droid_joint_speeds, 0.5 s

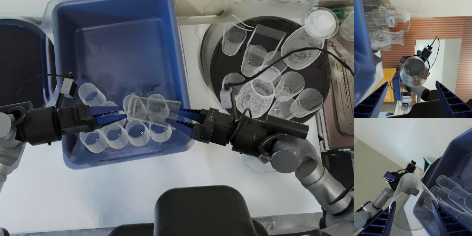R joints -14 -46 14 -132 -97 35 -81, 342 9 288, 40 92 -2, 55 -26 -80, 62. L joints -19 67 -16 -95 158 65 95, 359 135 285, 16 -99 0, 0 0 100, 82. Camera 120 12 1269, 21 -1 -98, -7 -100 0

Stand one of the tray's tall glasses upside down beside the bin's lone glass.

[0.00, 0.00, 0.00, 0.00, 0.00, 0.00, 0.00, 0.79, -0.11, -0.08, -0.11, -0.11, -0.08, -0.19, -0.06, 0.26]
